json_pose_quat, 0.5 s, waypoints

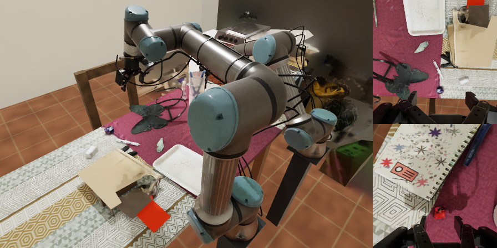R 747 -269 58, 0 0 -100, -51 86 0, 54. L 575 357 392, 28 4 -96, -10 99 1, 88. Camera -199 759 875, 57 -52 -63, -67 -74 0
{"right": {"position": [0.747, -0.269, 0.058], "rotation": [0.001, -0.264, 0.965, -0.001], "gripper": 0.054}, "left": {"position": [0.575, 0.357, 0.392], "rotation": [0.145, -0.048, 0.988, 0.013], "gripper": 0.088}}

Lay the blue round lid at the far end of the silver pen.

{"left": {"position": [0.752, 0.375, 0.247], "rotation": [0.063, -0.094, 0.994, 0.008]}}
